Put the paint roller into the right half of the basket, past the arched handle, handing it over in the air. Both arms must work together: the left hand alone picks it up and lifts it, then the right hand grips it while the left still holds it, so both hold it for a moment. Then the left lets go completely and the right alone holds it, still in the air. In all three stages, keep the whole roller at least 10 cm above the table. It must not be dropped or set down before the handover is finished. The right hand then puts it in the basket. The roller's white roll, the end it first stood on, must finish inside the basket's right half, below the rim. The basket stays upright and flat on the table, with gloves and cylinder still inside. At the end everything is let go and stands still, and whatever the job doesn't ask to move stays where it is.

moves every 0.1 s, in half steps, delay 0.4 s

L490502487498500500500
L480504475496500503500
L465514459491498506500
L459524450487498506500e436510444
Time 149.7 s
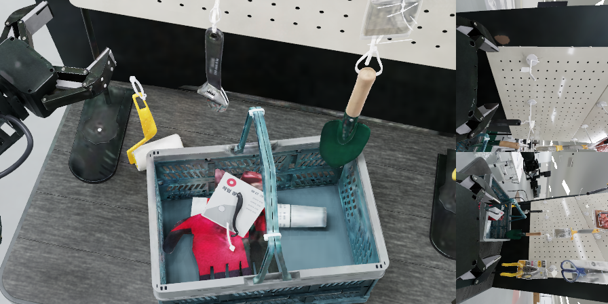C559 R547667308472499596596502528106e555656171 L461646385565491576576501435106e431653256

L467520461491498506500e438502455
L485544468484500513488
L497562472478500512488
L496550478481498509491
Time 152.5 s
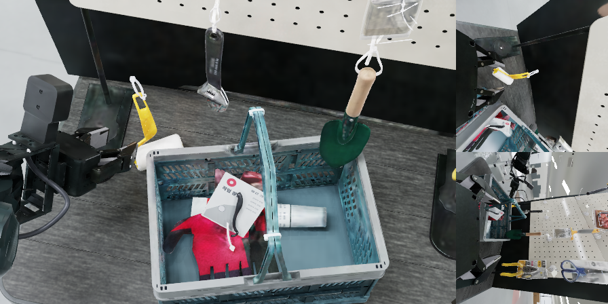C559 R547667308472499596596502528106e555656171 L463700373552557564583486445051e423651256

L508512509498502500494
L513520518498502500494
L523526531500504500492
L528530534500504500495
L520520525
L518514521498502500500
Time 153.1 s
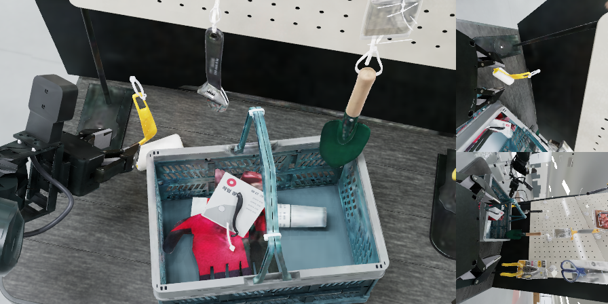C559 R547667308472499596596502528106e555656171 L464702375552558563582486445046e425650259

L516516522
L517516517500504500500
L512512514e509476531
L508510513e506478527
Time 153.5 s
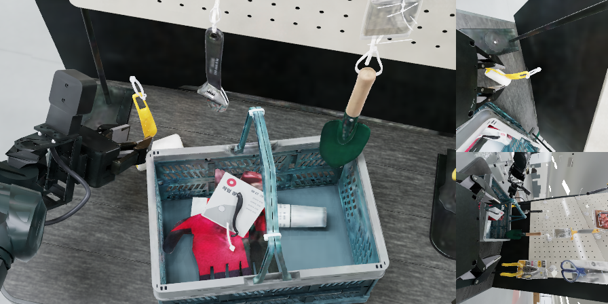C559 R547667308472499596596502528106e555656171 L468707381553558562581486443042e430647266

L504510512498502502495
L506508509498502500495
L510508511
L508508511
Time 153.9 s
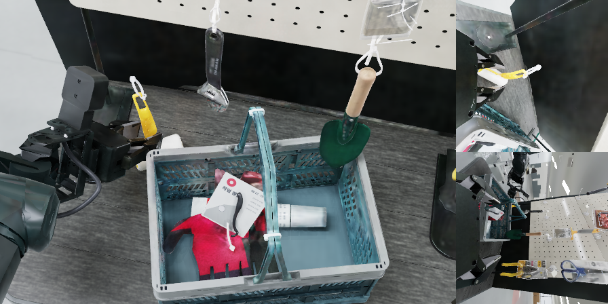C559 R547667308472499596596502528106e555656171 L471709384554558561580486442042e433642272

L507504507
L505500503500500500463
L502500500500500500463
L500502498500500500477
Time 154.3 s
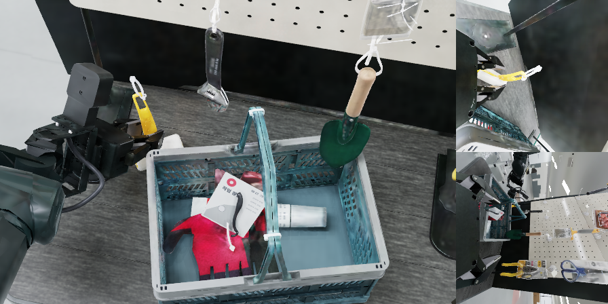C559 R547667308472499596596502528106e555656171 L472711386554559560580486441037e436639276

L500502500500500500493
L500498502500500500493
L502500500500500500493
hold
